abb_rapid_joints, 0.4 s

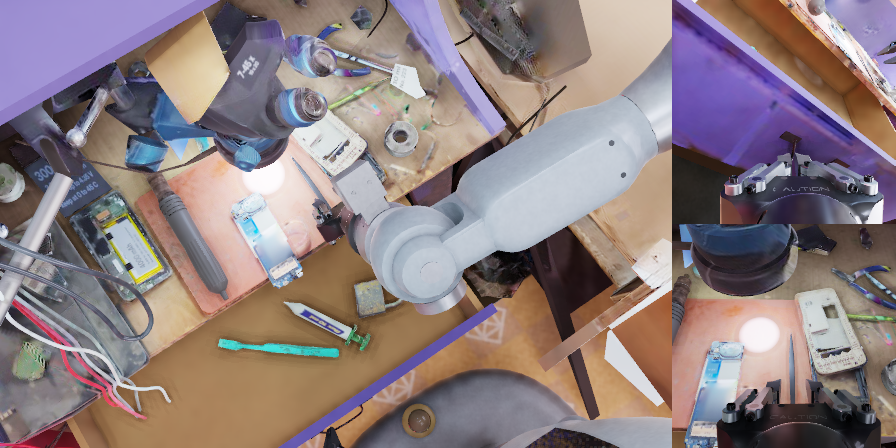R joints 17 59 -70 114 126 1 77, 477 -30 49, 55 1 -83, 1 -100 0, 28. L joints 118 -62 -22 -115 -55 -5 11, 212 139 -78, 78 -42 -46, -1 -74 67, 6. Camera 226 121 1025, 21 -14 -97, -55 -83 0
T_ROB_R: MoveAbsJ [16.7,58.9,-70.0,114.0,126.0,1.5,77.4], vmax, fine, tool0;
T_ROB_R: g_MoveTo 28.2;
T_ROB_L: MoveAbsJ [118.5,-62.0,-22.5,-114.6,-55.3,-5.0,11.4], vmax, fine, tool0;
T_ROB_L: g_MoveTo 5.9;

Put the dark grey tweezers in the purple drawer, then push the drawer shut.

T_ROB_R: MoveAbsJ [15.5,60.0,-72.9,110.4,123.9,2.7,73.6], vmax, fine, tool0;
T_ROB_R: g_MoveTo 18.6;
T_ROB_L: g_MoveTo 0.0;
